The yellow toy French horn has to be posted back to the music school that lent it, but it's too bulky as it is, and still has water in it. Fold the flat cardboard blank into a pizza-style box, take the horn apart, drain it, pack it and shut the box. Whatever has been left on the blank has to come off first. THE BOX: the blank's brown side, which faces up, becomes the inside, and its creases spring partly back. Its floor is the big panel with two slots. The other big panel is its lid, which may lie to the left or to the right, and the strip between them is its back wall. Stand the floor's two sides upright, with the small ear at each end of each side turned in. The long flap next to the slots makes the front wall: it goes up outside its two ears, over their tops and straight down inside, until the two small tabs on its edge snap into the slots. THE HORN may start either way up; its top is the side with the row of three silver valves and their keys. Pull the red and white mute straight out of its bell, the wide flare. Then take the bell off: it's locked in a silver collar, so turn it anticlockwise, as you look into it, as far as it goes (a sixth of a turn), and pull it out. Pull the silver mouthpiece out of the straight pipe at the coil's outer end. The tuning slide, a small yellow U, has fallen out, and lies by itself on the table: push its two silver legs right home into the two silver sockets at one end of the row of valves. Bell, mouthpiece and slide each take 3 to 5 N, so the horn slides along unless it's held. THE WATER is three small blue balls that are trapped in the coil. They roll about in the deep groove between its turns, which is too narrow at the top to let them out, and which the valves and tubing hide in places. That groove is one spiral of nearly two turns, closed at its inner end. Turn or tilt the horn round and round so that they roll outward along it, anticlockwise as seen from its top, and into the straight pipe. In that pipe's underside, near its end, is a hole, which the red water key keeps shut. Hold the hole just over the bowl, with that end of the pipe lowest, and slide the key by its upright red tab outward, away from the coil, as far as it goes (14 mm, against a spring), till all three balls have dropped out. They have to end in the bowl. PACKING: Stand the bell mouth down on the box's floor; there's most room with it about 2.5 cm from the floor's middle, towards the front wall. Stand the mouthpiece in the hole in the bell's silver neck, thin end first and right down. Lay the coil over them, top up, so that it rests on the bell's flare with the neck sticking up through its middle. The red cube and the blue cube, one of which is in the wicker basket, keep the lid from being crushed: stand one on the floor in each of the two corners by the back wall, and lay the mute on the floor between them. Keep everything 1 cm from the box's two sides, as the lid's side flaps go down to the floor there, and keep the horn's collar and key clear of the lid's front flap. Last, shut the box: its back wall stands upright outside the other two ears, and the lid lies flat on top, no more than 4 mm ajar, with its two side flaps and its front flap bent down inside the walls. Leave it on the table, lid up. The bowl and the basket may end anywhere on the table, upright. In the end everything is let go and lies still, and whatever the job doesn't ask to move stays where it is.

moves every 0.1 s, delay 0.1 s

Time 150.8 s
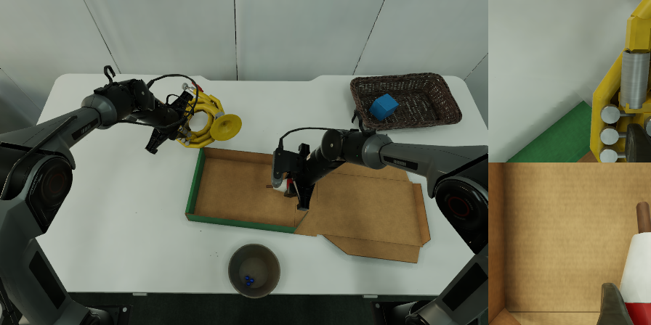C561 R526675325468595506511498599036 L460661359527591530556460572014

R503521499
R504519499
R504516498
R504516498
R504516498
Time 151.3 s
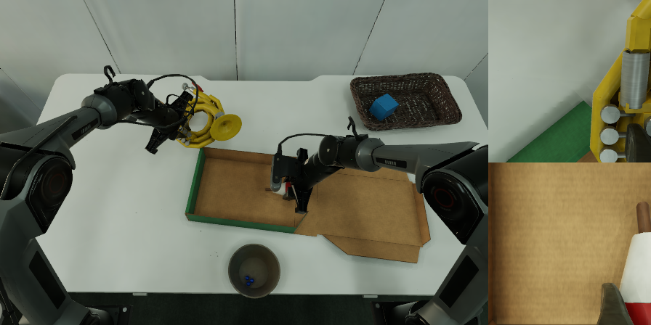C561 R526681326468595506511497599036 L460661359527591530556460572014

R504516498
R504514498
R504511497
R504509497
R504508497
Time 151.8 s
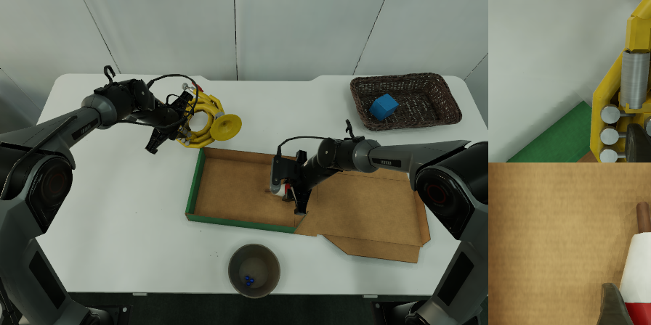C561 R526684326468594506511497599036 L460661359527591530556460572014

R504508497
R504508497
R503506498
R502504499
R501502499
